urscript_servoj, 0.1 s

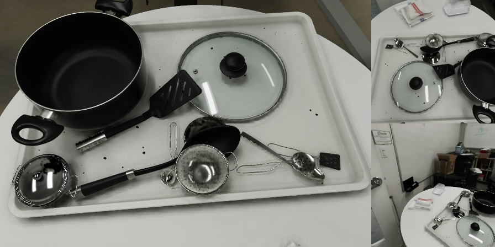R joints 3 78 62 -29 1 1, 361 19 360, 71 3 -70, 4 -100 0, 74. Camera 901 0 539, -45 0 -89, 0 100 -1
servoj([0.0546, 1.3697, 1.0892, -0.4977, 0.0099, 0.0110])
rq_move(0)

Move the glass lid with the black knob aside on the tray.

servoj([0.0989, 1.4921, 1.0106, -0.3233, 0.0399, 0.0466])
